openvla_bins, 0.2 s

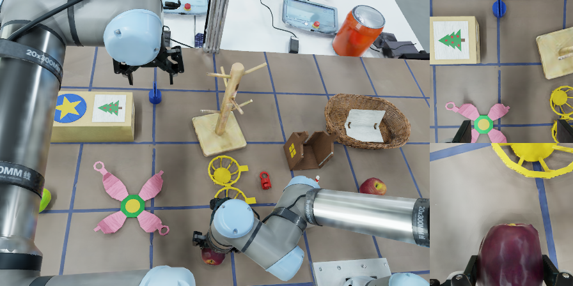R -1 302 881, -14 50 86, 98 19 5, 69. L -149 -144 724, -10 45 89, 99 -4 13, 88. Camera 954, 14 -50 -86

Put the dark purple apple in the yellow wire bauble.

128 128 128 128 128 128 84 128 128 128 128 128 128 255
